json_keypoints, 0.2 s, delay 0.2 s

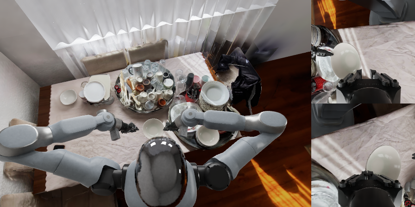R 304 -36 195, 7 47 -88, 15 87 47, 2. L 295 142 228, 12 -46 -88, -22 85 -47, 22. Camera -45 6 1266, 46 1 -89, -1 -100 -2
{"right": {"points": [295.7, -92.1, 301.1, 302.8, -45.5, 190.2, 306.1, -26.4, 200.6]}, "left": {"points": [280.9, 196.6, 334.0, 290.1, 160.0, 218.2, 299.4, 123.9, 238.0]}}

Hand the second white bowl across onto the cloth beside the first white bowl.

{"right": {"points": [298.1, -91.2, 304.0, 306.5, -42.6, 194.2, 309.6, -25.4, 203.8]}, "left": {"points": [287.7, 185.8, 337.9, 296.2, 149.6, 221.8, 304.6, 112.6, 241.9]}}
